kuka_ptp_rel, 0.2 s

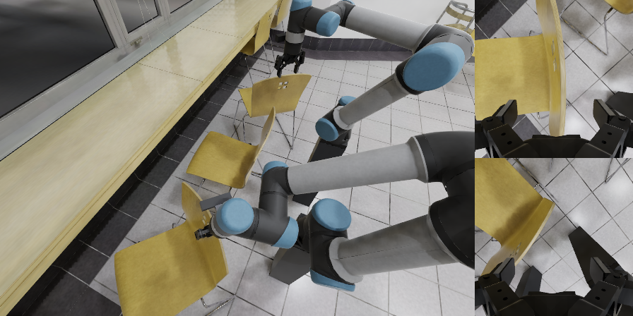R joints -203 -117 117 -89 -89 18, 329 -292 311, -1 2 -100, -67 -74 -1, 85. L joints -166 -107 140 -139 -99 56, 333 479 167, 30 -9 -95, -67 -73 -14, 85. Camera 171 672 887, 24 -55 -80, -92 -40 0

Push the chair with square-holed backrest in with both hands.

L: PTP_REL {A1 5.40, A2 1.57, A3 3.35, A4 -7.00, A5 -1.51, A6 5.57}
